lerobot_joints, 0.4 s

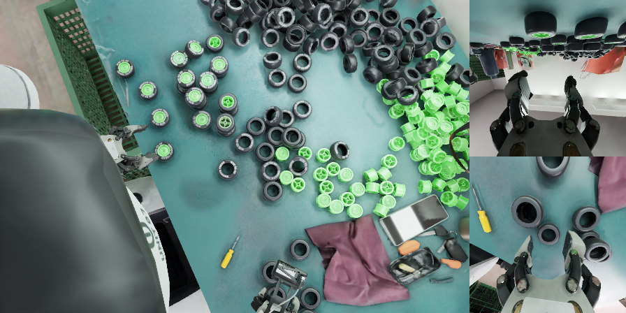R joints -102 -40 68 -123 -59 1 62, 256 -215 42, 27 21 -94, 64 -77 1, 61. L joints 155 -96 -93 -113 -83 9 -30, 137 237 102, 92 -8 -38, 9 100 0, 67. Camera 227 -46 1029, 8 18 -98, 91 -43 0
{"right_j1.pos": -101.8, "right_j2.pos": -40.1, "right_j3.pos": 67.8, "right_j4.pos": -122.7, "right_j5.pos": -58.9, "right_j6.pos": 0.6, "right_j7.pos": 61.7, "right_grip.pos": 51, "left_j1.pos": 154.8, "left_j2.pos": -95.5, "left_j3.pos": -93.1, "left_j4.pos": -112.5, "left_j5.pos": -82.9, "left_j6.pos": 9.1, "left_j7.pos": -30.2, "left_grip.pos": 56}

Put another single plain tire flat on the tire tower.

{"right_j1.pos": -101.3, "right_j2.pos": -41.4, "right_j3.pos": 66.3, "right_j4.pos": -119.6, "right_j5.pos": -60.3, "right_j6.pos": -0.2, "right_j7.pos": 59.6, "right_grip.pos": 52, "left_j1.pos": 154.8, "left_j2.pos": -95.5, "left_j3.pos": -93.1, "left_j4.pos": -112.5, "left_j5.pos": -82.9, "left_j6.pos": 9.1, "left_j7.pos": -30.2, "left_grip.pos": 56}
